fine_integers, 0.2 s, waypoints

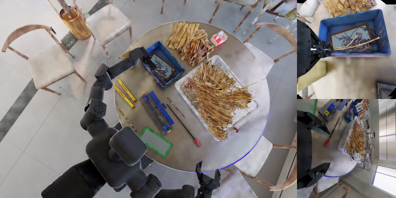R 383 -428 263, 76 34 -56, 40 -91 0, 108. L 551 457 97, 19 8 -98, -98 5 -18, 5. Camera 182 -24 1450, 13 16 -98, 78 -62 0
38259,-42810,26266,-25554,-5377,-13601,10800,55066,45681,9667,-20440,21230,-1062,478

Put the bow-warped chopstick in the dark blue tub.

38259,-42810,26266,-25554,-5377,-13601,10800,56947,47788,7328,-20885,19556,68,0
